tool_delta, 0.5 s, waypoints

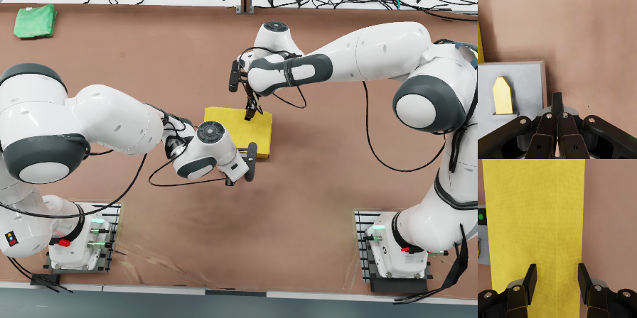R 28 999 550, -20 95 -24, 10 26 96, 50. L -18 1064 333, 18 98 -3, -14 0 -99, 0. Camera 1094, -1 94 35, 100 1 0

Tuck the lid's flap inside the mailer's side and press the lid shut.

R498465525513500503500 L499499498500500500500
